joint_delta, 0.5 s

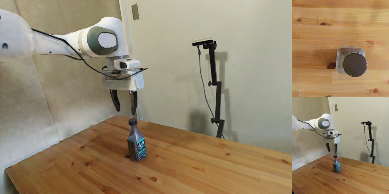R joints -8 8 6 -86 -1 95 45, 608 -29 257, 0 0 -100, -3 -100 0, 80. Camera 166 -479 472, 76 59 -27, 58 -81 -12

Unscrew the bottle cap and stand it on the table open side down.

R501554508528492526509500
